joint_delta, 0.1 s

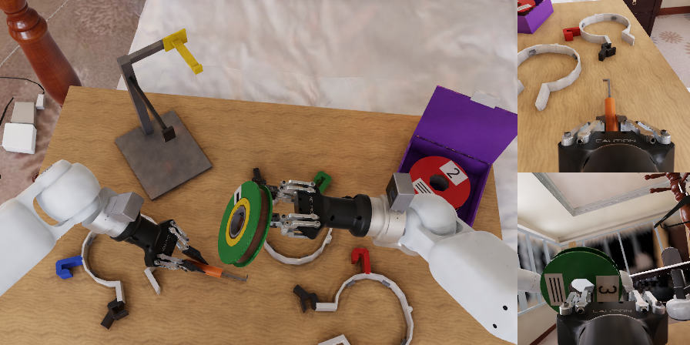R joints 19 47 -77 77 105 19 -69, 474 30 372, -14 97 19, 96 18 -23, 43. L joints 12 -35 28 -90 -25 13 70, 435 115 136, -9 -70 -71, -99 11 2, 16. Camera 154 -41 1076, 47 8 -88, 16 -99 0

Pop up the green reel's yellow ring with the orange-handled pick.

R500500500500500500500457 L502565465404506468448484
